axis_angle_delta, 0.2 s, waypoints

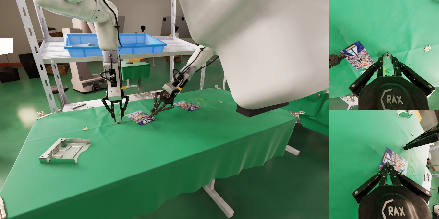R 339 89 21, 2 70 -71, 72 48 50, 0. L 384 243 20, 0 0 -100, 23 97 0, 26. Camera -345 385 381, 81 -43 -40, -47 -88 0

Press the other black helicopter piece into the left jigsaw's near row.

right rotation: 0.14 0.86 -0.49 0.1
left position: -0.1 0.0 -0.6; rotation: 0.00 0.75 -0.66 0.1; gripper: 2.6
